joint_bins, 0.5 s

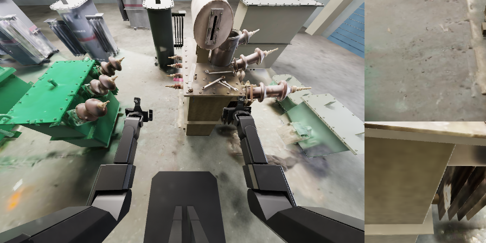R joints -5 10 -1 -87 -1 -1 33, 608 -291 -9, 85 -12 -51, -5 -99 15, 99. L joints 5 -8 0 85 -1 1 -34, 601 278 -26, 83 12 -55, 3 -99 -16, 99. Torso joints 40. Base. Camera 219 26 497, 51 0 -86, 0 -100 1

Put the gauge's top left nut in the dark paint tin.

128 128 128 128 128 128 128 253 128 128 128 128 128 128 128 252 128 142 142 128
